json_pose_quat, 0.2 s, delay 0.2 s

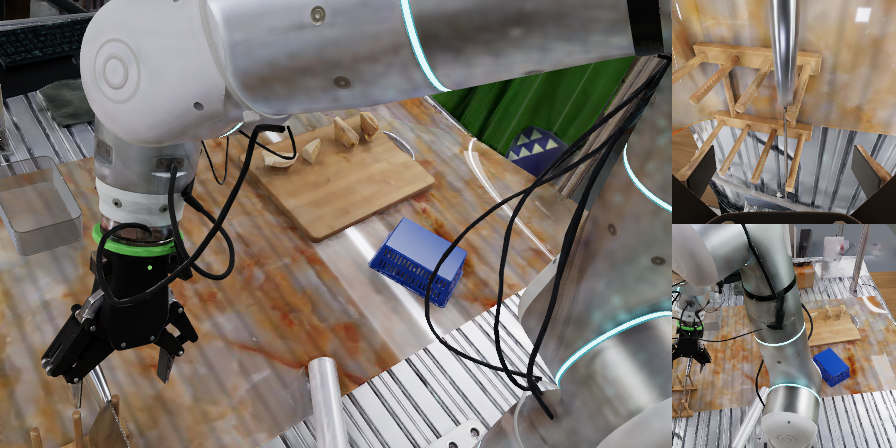R 311 347 133, -36 23 -90, -1 -97 -24, 97. Camera -22 478 804, 47 -54 -70, -55 -80 24
{"arm": {"position": [0.311, 0.347, 0.133], "rotation": [0.122, -0.975, -0.016, 0.184], "gripper": 0.097}}

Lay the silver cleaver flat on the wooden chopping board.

{"arm": {"position": [0.304, 0.352, 0.115], "rotation": [0.124, -0.975, -0.015, 0.186], "gripper": 0.069}}
